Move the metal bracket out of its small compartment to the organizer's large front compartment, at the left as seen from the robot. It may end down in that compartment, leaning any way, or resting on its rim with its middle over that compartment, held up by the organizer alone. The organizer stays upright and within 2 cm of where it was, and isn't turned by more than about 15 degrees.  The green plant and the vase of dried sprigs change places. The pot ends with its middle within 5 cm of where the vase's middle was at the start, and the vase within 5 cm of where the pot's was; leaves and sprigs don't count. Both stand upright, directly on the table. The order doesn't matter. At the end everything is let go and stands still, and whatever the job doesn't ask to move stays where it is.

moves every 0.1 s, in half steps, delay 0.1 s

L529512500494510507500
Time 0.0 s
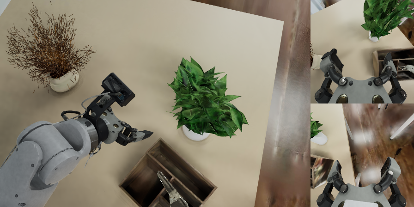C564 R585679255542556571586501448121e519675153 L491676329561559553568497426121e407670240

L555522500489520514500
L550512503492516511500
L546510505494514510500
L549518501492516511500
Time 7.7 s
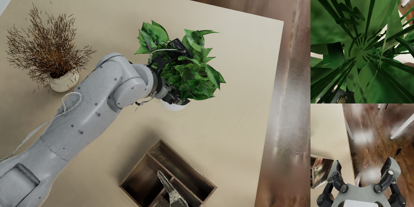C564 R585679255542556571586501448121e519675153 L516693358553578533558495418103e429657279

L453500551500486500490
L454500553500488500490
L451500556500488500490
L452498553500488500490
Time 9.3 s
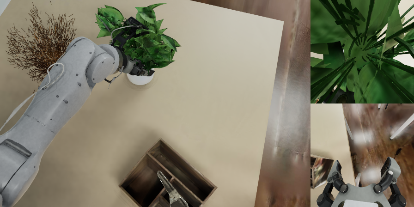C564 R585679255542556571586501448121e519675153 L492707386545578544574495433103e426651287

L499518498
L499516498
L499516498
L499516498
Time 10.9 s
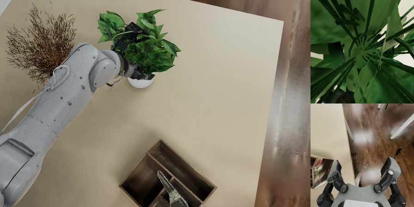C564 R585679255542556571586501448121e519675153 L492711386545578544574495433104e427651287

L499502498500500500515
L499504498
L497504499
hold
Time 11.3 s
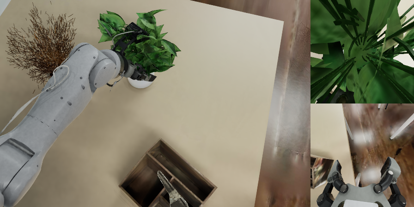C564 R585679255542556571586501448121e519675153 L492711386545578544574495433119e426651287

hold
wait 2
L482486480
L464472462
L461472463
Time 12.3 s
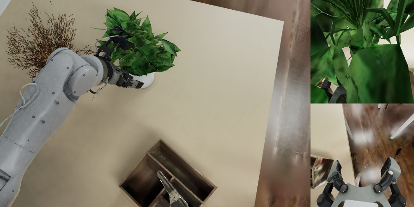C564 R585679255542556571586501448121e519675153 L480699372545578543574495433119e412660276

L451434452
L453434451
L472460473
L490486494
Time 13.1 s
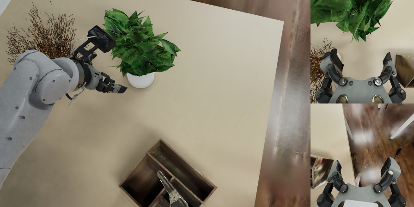C564 R585679255542556571586501448121e519675153 L472687364545578544574495433119e402662269

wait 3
L473500486
L447502472
L435506469
L436508468500502500500
L435506466e433490461
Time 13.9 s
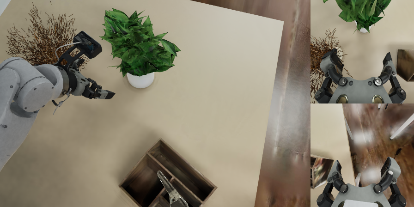C564 R585679255542556571586501448121e519675153 L461688358546577544574494433119e395662263

L436506468e433486461
L432508472501502502500
L431510475
L431510480503500501500
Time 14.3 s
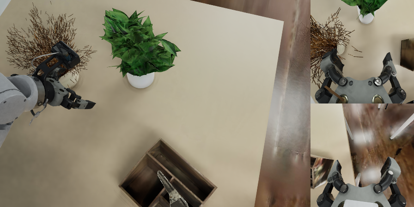C564 R585679255542556571586501448121e519675153 L448689352547577543573494432119e384660255

L431510486
L428514492500502500500
L429514496e466482474
L427516504
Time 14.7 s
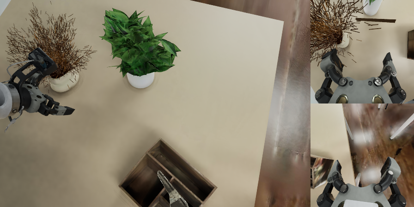C564 R585679255542556571586501448121e519675153 L435691350548576544572495431119e377658248

L426518508500502500500
L429516514
L431518517
L432518521
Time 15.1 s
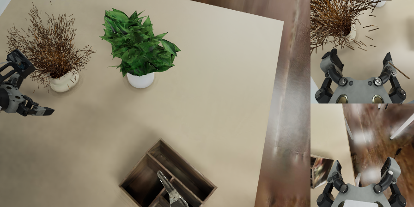C564 R585679255542556571586501448121e519675153 L421694352548576543571495430119e373655246

L436516519
L459510512
L469508510500502500500
L469508510
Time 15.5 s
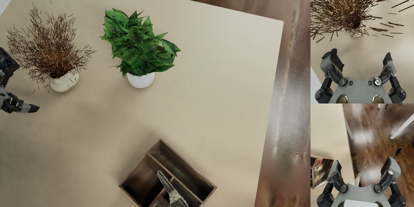C564 R585679255542556571586501448121e519675153 L412696355549576543570495429119e371653248

L466508512
L475508507
L480506505e484484503
L483506506e479480503
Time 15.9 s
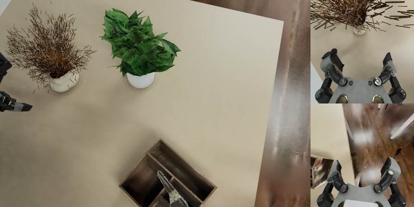C564 R585679255542556571586501448121e519675153 L406697357549576543570495429119e369651249

L484508503
L487508501
L487506501
L486506502
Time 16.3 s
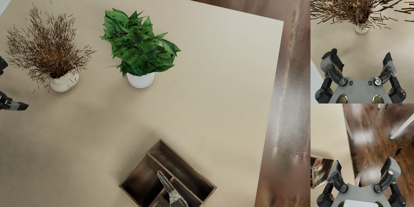C564 R585679255542556571586501448121e519675153 L404698358549576543570495429119e367648250

L490504502e483480501
L496502502e483482501
L498504496
L501504497
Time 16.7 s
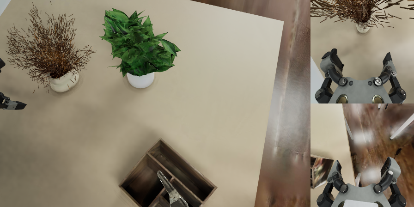C564 R585679255542556571586501448121e519675153 L402698358549576543570495429119e366647251

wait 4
L519514517502500499500
L539526537
L547526538
L547526540
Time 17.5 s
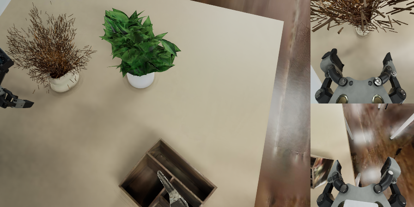C564 R585679255542556571586501448121e519675153 L408702363549576543570495429119e368648256

L549530543499502498500
L547526540e522500547
L546522542e527500547
L544526541
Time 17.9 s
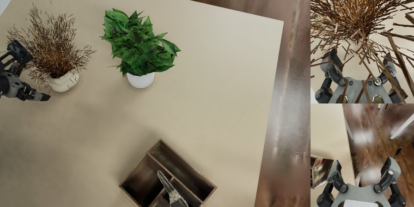C564 R585679255542556571586501448121e519675153 L417708371549576542570494429119e374649264

L545522539
L529512524
L523510520
L521512521
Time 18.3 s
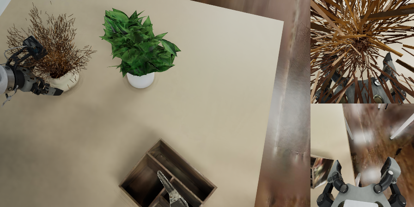C564 R585679255542556571586501448121e519675153 L423712377549576543570495429119e380650271

L525510519
L521508517
L518508514
L514506511
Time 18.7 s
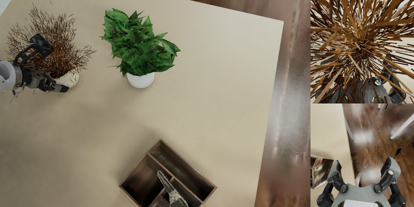C564 R585679255542556571586501448121e519675153 L427714381549576543570495429119e383650275

L513504509
L512504507
L512506507
L512506507
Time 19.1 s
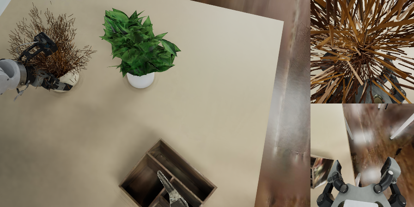C564 R585679255542556571586501448121e519675153 L429715382549576543570495429119e385650276

L509502505
L504500500
hold
hold
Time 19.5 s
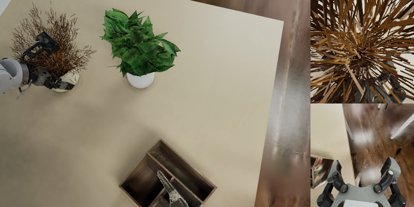C564 R585679255542556571586501448121e519675153 L429715383549576543570494429119e386650277

hold
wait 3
L501498502502500499460
L501498502502500499460
L500500500500500500460
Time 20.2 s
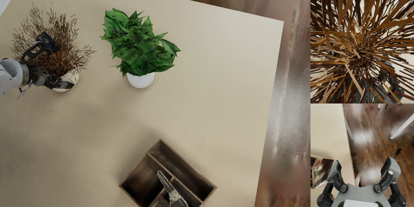C564 R585679255542556571586501448121e519675153 L430715383550575543570495429088e386650277

L500500500500500500460
L500500500500500500460
L500500500500500500460
L500500500500500500460
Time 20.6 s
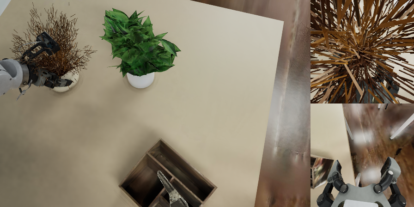C564 R585679255542556571586501448121e519675153 L430715383550575543570495428078e386651277

hold
hold
hold
hold
L497458495
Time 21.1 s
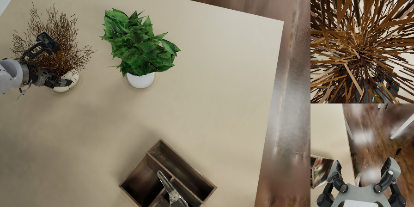C564 R585679255542556571586501448121e519675153 L430715383550575543570495428078e385650276

L496414486
L491388482
L484392470
L479400461
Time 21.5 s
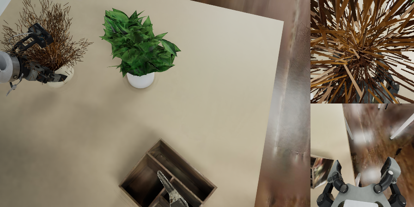C564 R585679255542556571586501448121e519675153 L428698377550576542570494429078e379649272

L482398462
L491436480
L496474497
hold
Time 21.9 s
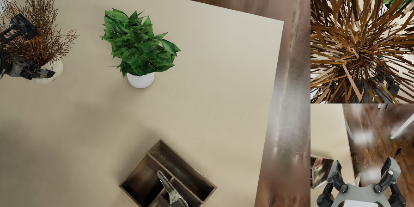C564 R585679255542556571586501448121e519675153 L425686372549576542570494428078e373647268

L501494502
L502494504
L502494504
L502494504
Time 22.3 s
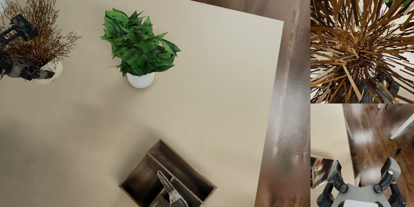C564 R585679255542556571586501448121e519675153 L425686372550576542570494428078e373647268

L501496502
hold
hold
hold
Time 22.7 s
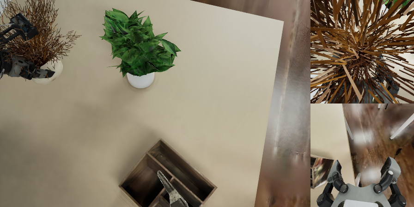C564 R585679255542556571586501448121e519675153 L425685372550575543570495428078e373647268

hold
L526494485501502502490
L550490470
L564492459500506500490
L543500469
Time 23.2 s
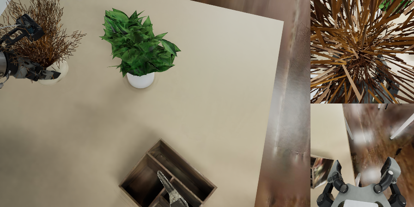C564 R585679255542556571586501448121e519675153 L433683368550575543569495428078e374648266

L542500471
L553498466
L566494458501504502490
L544496472
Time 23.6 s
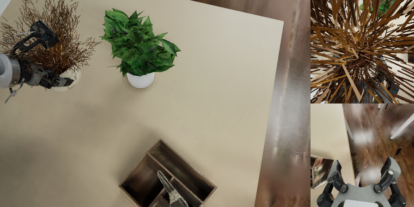C564 R585679255542556571586501448121e519675153 L443682362550575543569496427078e376651265

L545498474500504500490
L557500471
L572496464498504501490
L548498475
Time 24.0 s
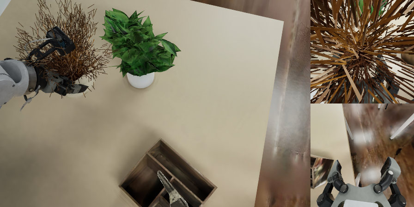C564 R585679255542556571586501448121e519675153 L454681356550576541568495427078e378653265

L548498480500504500490
L557502475
L573500468500506500490
L551500476
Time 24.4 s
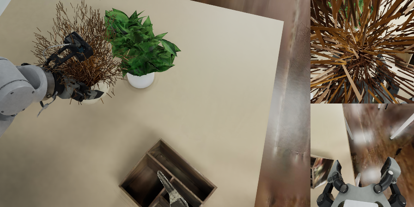C564 R585679255542556571586501448121e519675153 L465680352551576541566495425078e382654267

L550500479
L558502477
L574500470500506500490e525502521
L551500481e513496518
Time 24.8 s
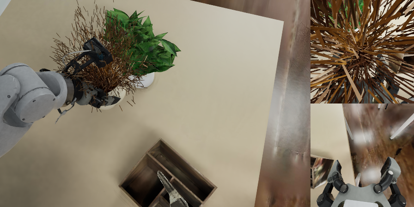C564 R585679255542556571586501448121e519675153 L476680347552576540565495424078e387656269

L550500485
L563504484
L575504476500504500490
L550504483
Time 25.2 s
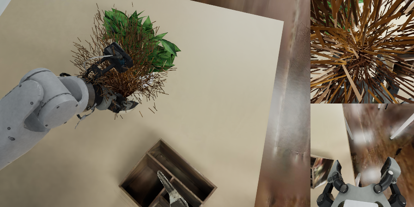C564 R585679255542556571586501448121e519675153 L488680344552576539564496423078e393657273

L550504490
L562506491500502500490e538498524
L578504483e548498526
L550504490
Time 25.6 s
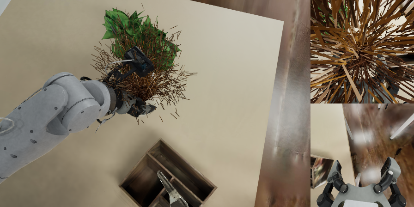C564 R585679255542556571586501448121e519675153 L499681342553575539563495423078e401658276

L552504493500504500490
L563508497
L578506492
L553504495
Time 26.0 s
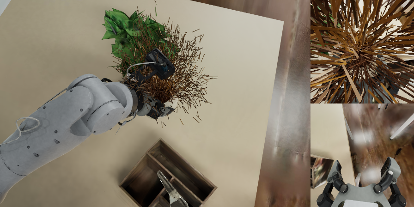C564 R585679255542556571586501448121e519675153 L511682341553575538563495422078e410657279

L552506498501504502490
L562514500e550490516
L577514495
L552510498
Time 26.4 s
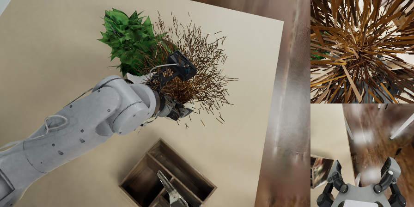C564 R585679255542556571586501448121e519675153 L523684341554575538562496421078e419657281

L546522498500502500490
L551540500
L559550494498504501490
L538532496
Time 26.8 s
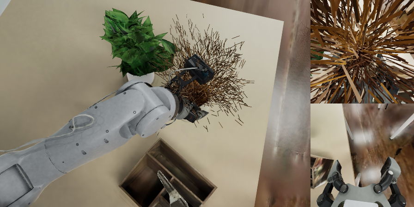C564 R585679255542556571586501448121e519675153 L533690341555575537561495421078e427656281

L520540500
L514560502
L514574496
L508556494
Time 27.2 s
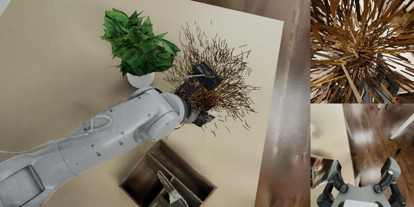C564 R585679255542556571586501448121e519675153 L537700342555575537561495421078e431656279

L504544494
L503542496
L502542495
L502534495
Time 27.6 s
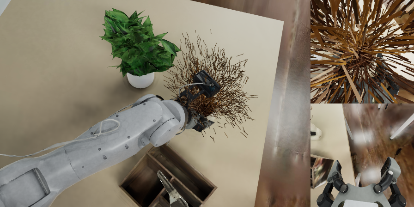C564 R585679255542556571586501448121e519675153 L537708342555575537561495421078e433657278

L502528495
L502524495
L502520495
L502518495
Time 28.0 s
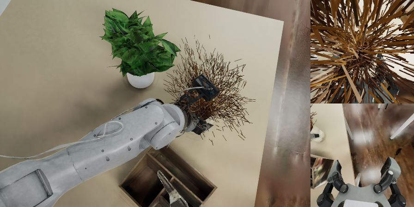C564 R585679255542556571586501448121e519675153 L537712342555575537561495421078e434657277

L502518495
L504518494
L504514494
L502508495
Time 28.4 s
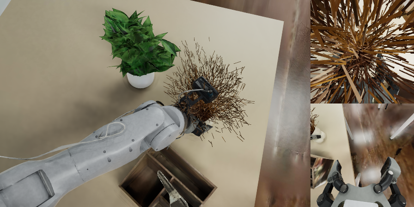C564 R585679255542556571586501448121e519675153 L537715342554575537561495421078e434657277

L503504496
L503502496
L503502496
L503500496
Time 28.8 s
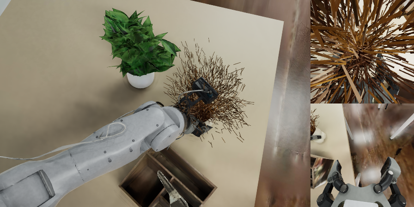C564 R585679255542556571586501448121e519675153 L537715342554575537560495420078e435657277

L503500496
L503500496
hold
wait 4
L500500500500500500540
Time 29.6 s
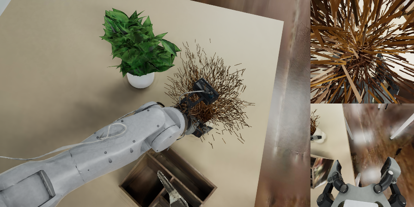C564 R585679255542556571586501448121e519675153 L538715342554575537560495420078e435657277

L500500500500500500540
L500502500500500500537
L497504499501500502517
L497506499
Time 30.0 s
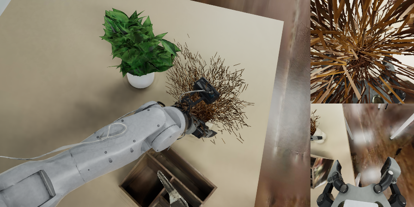C564 R585679255542556571586501448121e519675153 L538715342555575537560496420119e435657277

L497504499
hold
hold
hold
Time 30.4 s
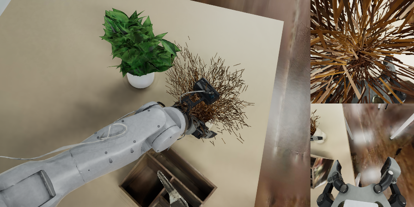C564 R585679255542556571586501448121e519675153 L538715342554575537560496420120e434657277

hold
L479470483
L459440469
L452424463
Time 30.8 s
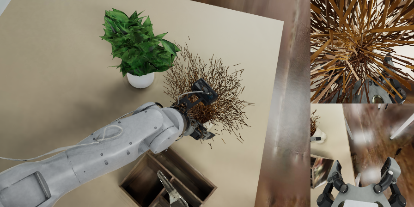C564 R585679255542556571586501448121e519675153 L534710339553576537560496420120e429659276

L450424464
L452424463
L450422464
L449422462
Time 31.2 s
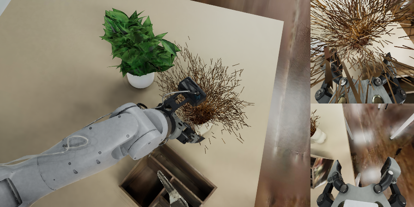C564 R585679255542556571586501448121e519675153 L523694331554576537560496420120e417660276

L449424462
L472454478
L493484494
hold
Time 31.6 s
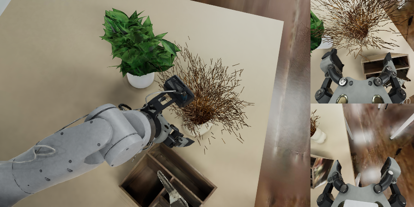C564 R585679255542556571586501448121e519675153 L517685326554576537560496420120e410660275

hold
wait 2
L472500515501496497500
L445502528504492494500
L439504531506492493500
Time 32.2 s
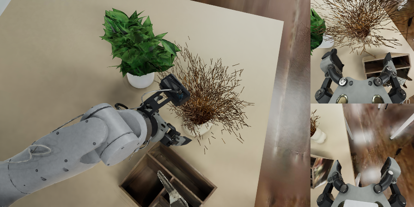C564 R585679255542556571586501448121e519675153 L512685329555574540562496422120e406660274

L439506526506494493500
L434506529506492495500
L436506528505492496500
L441508530506494493500
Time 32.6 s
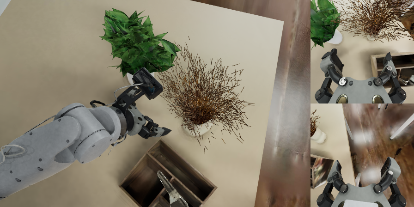C564 R585679255542556571586501448121e519675153 L500685335556569545566496425120e395659270

L439510535507492492500
L440512533505490496500
L445514537505492496500
L448518544507492492500
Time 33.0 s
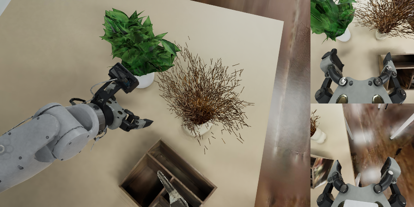C564 R585679255542556571586501448121e519675153 L489686342558564551569495428120e386658265

L448524544506490495500
L457530545505490496500
L467530551506492493500
L469532548506492493500
